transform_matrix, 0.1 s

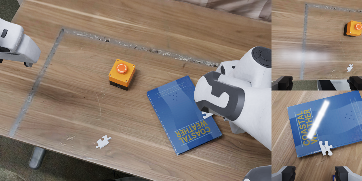R 515 -162 125, -4 9 -99, 92 38 -1, 54. L 436 437 289, 7 -15 -99, 1 -99 15, 78. Camera 71 8 1038, 43 11 -90, 24 -97 0
right matrix: -0.381 0.923 -0.045 0.515 0.919 0.384 0.092 -0.162 0.102 -0.006 -0.995 0.125; gripper: 0.054
left matrix: 0.998 0.008 0.069 0.436 0.018 -0.989 -0.150 0.437 0.067 0.151 -0.986 0.289; gripper: 0.078

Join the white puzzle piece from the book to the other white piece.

right matrix: -0.586 0.806 -0.085 0.549 0.799 0.592 0.105 -0.151 0.135 -0.006 -0.991 0.076; gripper: 0.055
left matrix: 0.998 0.000 0.060 0.456 0.010 -0.984 -0.177 0.463 0.059 0.177 -0.982 0.280
